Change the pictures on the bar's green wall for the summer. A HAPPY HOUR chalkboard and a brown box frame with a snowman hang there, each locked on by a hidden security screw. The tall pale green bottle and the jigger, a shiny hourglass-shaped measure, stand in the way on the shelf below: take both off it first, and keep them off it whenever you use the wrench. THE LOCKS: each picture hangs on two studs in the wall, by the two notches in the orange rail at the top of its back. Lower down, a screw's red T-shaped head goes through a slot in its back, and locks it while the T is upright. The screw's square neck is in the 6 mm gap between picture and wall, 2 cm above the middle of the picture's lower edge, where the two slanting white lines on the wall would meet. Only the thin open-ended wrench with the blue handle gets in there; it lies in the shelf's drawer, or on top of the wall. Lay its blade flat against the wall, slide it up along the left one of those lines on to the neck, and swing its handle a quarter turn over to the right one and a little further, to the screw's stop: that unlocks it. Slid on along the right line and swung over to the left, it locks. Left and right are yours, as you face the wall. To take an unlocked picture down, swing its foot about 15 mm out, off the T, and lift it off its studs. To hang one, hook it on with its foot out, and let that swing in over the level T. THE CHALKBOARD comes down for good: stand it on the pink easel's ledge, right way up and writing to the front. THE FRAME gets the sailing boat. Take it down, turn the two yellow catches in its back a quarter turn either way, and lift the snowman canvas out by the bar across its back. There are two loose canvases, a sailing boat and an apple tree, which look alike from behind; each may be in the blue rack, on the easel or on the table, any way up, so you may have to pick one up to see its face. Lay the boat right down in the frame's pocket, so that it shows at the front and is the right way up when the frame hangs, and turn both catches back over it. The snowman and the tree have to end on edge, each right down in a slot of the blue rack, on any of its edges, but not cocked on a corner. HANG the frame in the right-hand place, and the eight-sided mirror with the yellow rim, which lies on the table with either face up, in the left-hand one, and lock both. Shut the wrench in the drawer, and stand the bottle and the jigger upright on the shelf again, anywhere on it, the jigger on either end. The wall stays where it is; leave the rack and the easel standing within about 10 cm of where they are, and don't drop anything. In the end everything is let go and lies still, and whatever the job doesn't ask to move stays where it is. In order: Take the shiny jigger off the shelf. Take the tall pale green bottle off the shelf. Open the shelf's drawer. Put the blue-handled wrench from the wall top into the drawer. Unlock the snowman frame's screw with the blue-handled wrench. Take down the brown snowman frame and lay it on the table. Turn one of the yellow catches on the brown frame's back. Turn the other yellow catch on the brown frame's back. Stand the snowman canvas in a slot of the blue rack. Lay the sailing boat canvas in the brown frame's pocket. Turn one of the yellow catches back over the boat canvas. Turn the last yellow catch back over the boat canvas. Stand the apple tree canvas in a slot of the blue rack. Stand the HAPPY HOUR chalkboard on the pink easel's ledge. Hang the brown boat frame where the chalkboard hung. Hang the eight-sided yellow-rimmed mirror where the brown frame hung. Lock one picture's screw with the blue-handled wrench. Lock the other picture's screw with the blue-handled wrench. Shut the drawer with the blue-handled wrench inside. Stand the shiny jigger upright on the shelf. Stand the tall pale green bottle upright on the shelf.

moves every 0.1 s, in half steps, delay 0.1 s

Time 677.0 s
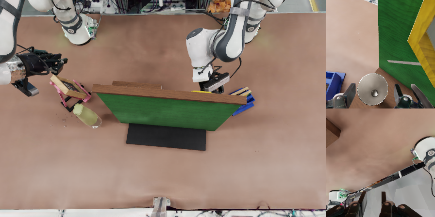C570 R395664364535568564419487558026e386605430 L554722333533577445414500448075e580603452

hold
hold
L502496500
L502496500
L502496500
L502496500
L502496500
L502496500
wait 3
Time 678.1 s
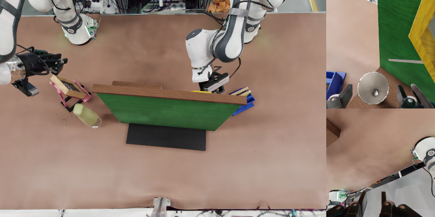C570 R395664364535568564419487558026e386605430 L554723333534577445414501448075e579604452

hold
hold
hold
R508544490480500514540 L492482514
R518588480462498526540 L486466526
R526622476448498538540 L478448540
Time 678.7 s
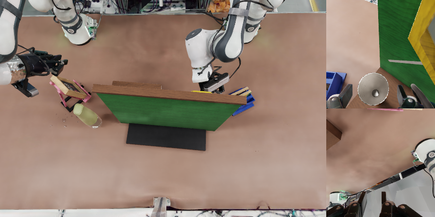C570 R395669361531575559420487559038e388604435 L554722333534576445415501448075e581603453

R534636484442498542540 L470436552
R532636486440498544536 L470428558
R522634482438498544524e593516635 L472426560
R512624472434498548512e615546631 L488424554502506504500
R496612458430500556500 L502424550506508508500
